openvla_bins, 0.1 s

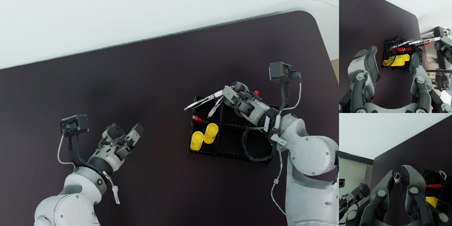R 133 -52 971, -67 -56 48, 58 2 82, 10. L -89 39 957, 45 -63 63, 70 -20 -69, 49. Camera 1164, 0 -28 -96

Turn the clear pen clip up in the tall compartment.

129 130 127 125 118 136 0 137 124 128 128 140 126 102
